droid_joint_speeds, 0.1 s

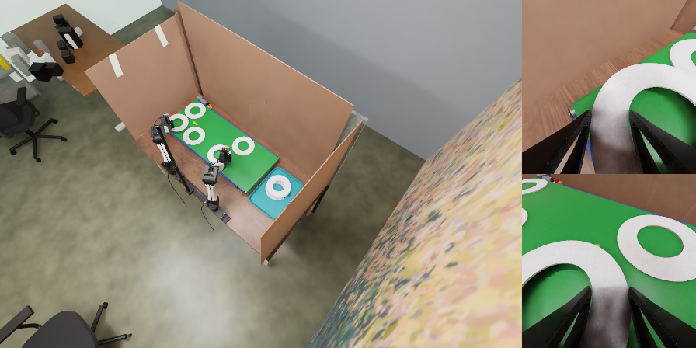R joints 31 104 51 14 -4 -2, 401 -1 94, 66 44 -61, 56 -83 0, 49. L joints 53 106 53 16 -2 0, 285 638 96, 46 65 -60, 81 -58 -1, 50. Camera -278 -984 2001, 34 30 -89, 66 -75 0

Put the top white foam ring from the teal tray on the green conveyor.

[0.01, 0.08, -0.05, 0.15, 0.01, 0.01, 0.52, 0.00, 0.08, -0.05, 0.15, 0.00, 0.00, 0.52]
